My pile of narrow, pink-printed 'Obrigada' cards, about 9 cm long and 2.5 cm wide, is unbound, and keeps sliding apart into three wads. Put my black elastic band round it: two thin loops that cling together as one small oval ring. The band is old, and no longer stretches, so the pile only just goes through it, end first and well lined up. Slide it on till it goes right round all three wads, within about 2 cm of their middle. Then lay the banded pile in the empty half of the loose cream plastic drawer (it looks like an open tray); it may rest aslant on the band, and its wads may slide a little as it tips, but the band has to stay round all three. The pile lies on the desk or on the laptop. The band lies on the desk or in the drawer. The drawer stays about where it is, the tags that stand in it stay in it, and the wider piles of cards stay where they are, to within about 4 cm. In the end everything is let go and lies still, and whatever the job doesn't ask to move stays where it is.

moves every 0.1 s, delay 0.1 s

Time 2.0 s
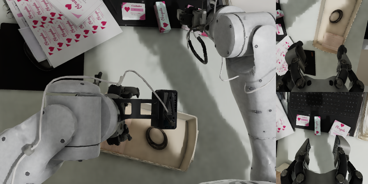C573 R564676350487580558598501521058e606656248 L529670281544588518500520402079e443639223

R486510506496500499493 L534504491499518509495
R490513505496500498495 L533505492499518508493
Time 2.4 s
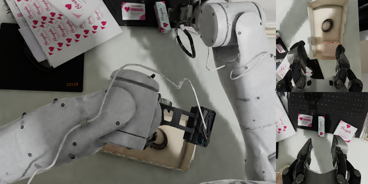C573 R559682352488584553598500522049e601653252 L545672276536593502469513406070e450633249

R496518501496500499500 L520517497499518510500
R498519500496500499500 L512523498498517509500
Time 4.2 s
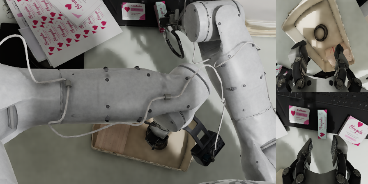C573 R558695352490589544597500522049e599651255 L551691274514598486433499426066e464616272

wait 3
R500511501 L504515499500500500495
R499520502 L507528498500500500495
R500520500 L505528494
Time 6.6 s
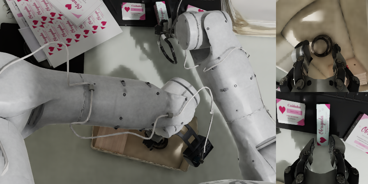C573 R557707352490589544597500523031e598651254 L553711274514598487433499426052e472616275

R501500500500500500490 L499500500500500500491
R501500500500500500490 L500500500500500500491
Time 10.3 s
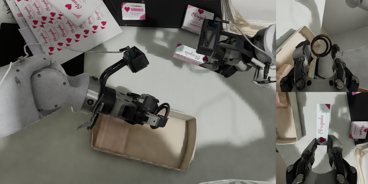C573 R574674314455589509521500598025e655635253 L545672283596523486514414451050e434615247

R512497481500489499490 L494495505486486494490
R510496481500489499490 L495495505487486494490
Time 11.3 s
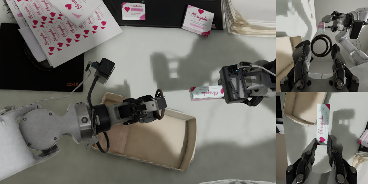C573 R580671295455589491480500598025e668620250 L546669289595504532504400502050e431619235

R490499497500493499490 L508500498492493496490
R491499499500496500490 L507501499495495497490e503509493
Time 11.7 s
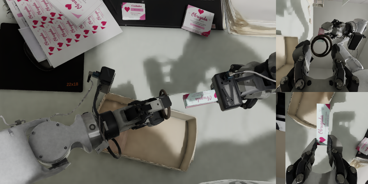C573 R576670294456589488473500596025e667619254 L548670289592503539499400510050e432622233

R493501500e499489510 L507499501497497498490
R496501501501499499490 L506499500497498498490
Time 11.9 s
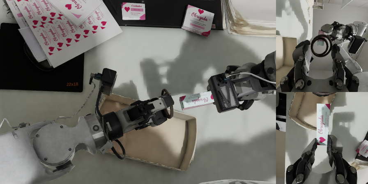C573 R575671293456589487472500596025e666618255 L549670289591503541498401512050e432623233

R496501501 L505500501497498499490
R494500499500498500490 L505500501497498499490
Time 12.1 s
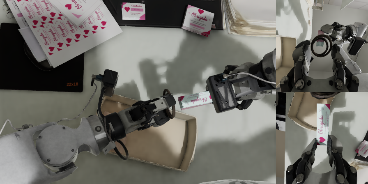C573 R574671293456589487471500596025e666617256 L550670289591503542497401514050e433624233

R494500499 L505499500498498499490
R497501500e499493506 L504499500
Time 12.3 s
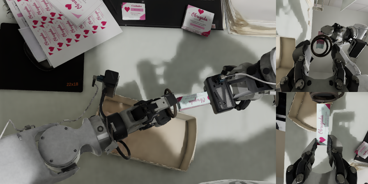C573 R573671293456589487470499595025e665617257 L551670289590503543496401515050e433625233

Re501493504 L502500499
R502501502
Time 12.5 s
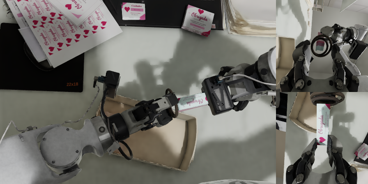C573 R572671292456589486469500595025e665616258 L552669289590503544496401516050e433625233

R501500502
R501501502
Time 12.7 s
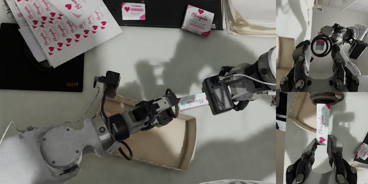C573 R572671292456589486469500595025e665616258 L552670289590503544496401516050e433625233

hold
hold
hold
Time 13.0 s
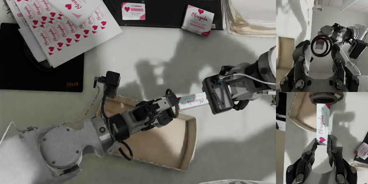C573 R572671293457589487470500595025e665616258 L552670289590503544495401516050e433625233

hold
R499500500
hold
R497500500
R495500499
R494500498e498494506
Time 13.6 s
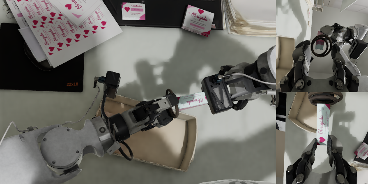C573 R571671293456589487470500595025e665615259 L552670289590503544495401516050e433625233

R493500498e498493507
R493499498
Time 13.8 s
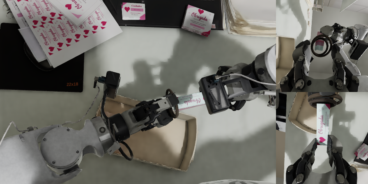C573 R570671292456589487470500595025e665615260 L552670289590503544495401516050e433625233

R492499498
R492499497
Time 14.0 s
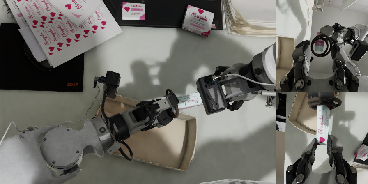C573 R569671292456589487470500595025e664614261 L552670289590503544495401516050e433625233

R493500497
R493500497
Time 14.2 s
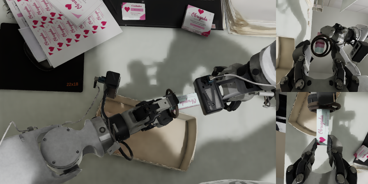C573 R568671292456589487470500595025e663615261 L552670289590503544495401516050e433625233

R493500497
R493500497e497495507
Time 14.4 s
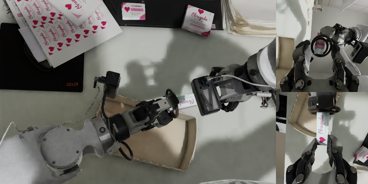C573 R566671292456589487470500595025e663615262 L552670289590503544495401516050e433625233

R495500498e498494506
R495499498
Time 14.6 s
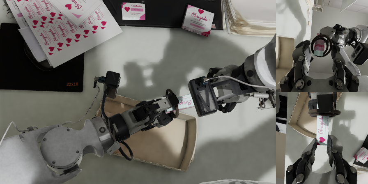C573 R565671291457589487470500595025e662614263 L552670289590503544495401516050e433625233

R493499498
R492499497
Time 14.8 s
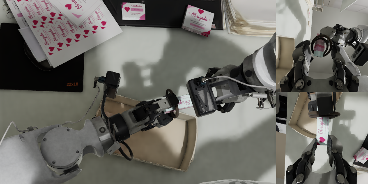C573 R564671291456589487470500595025e662614264 L552670289590503544495401516050e433625233

R493500497
R493500497
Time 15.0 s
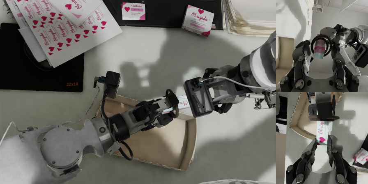C573 R562671291456589487470500595025e661614265 L552670289590503544495401516050e433625233

R493500497
R492500497
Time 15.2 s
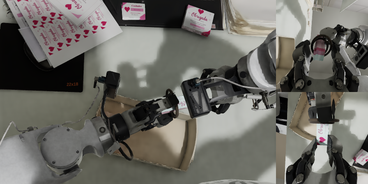C573 R561671290456589487470500595025e660614265 L552670289590503544495401516050e433625233

R493500497
R493500497e496496506
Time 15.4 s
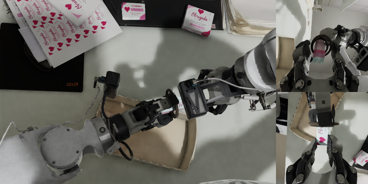C573 R560671290456589487470500595025e659615266 L552670289590503544495401516050e433625233

R495500498e497495505
R497499499
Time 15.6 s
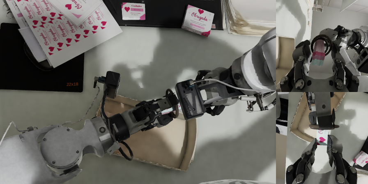C573 R558671289457589487470500595025e658614267 L552670289590503544495401516050e433625233

hold
hold
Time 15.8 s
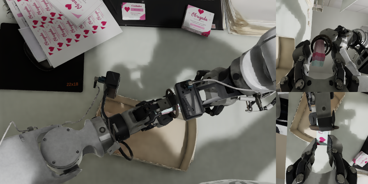C573 R558671289457589487470500595025e658614267 L552670289590503544495401516050e433625233

hold
L500500500500500500520
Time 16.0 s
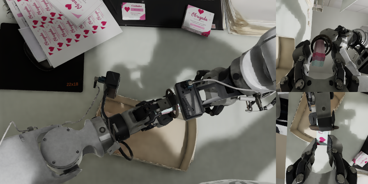C573 R558671289457589487470500595025e658614267 L552670289590503544495401516050e433625233

L500500500500500500520
L500500500500500500515
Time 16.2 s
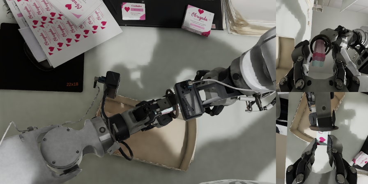C573 R558671289457589487470500595025e658614267 L552670289590503544495401516066e433625233

hold
hold
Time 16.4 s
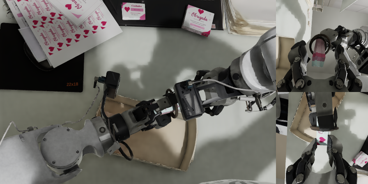C573 R558671289457589487470500595025e658614267 L552670289590503544495401516069e433625233

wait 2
L486500497
L471500493
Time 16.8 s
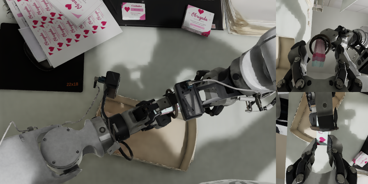C573 R558671289457589487470500595025e658614267 L550669289590502544495401515069e432624232

L463501492
L476501493
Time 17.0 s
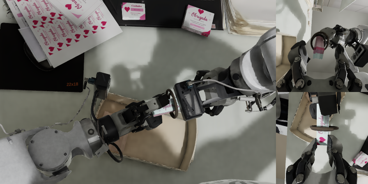C573 R558671289457589487470500595025e658614267 L543669287590502544495401515069e430621230

L476500495
L470498494
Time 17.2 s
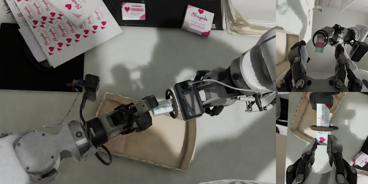C573 R558671289457589487470500595025e658614267 L539669286590502544495401515069e427617228

L462499496
L476500497
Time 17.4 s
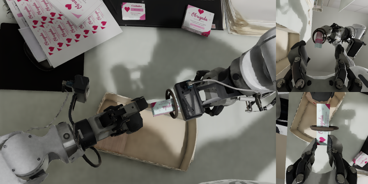C573 R558671289457589487470500595025e658614267 L533669285590502544495401515069e425615226

R502502490500505498490 L476499501e493490488
R503505479500510497490 L470495503e492487486
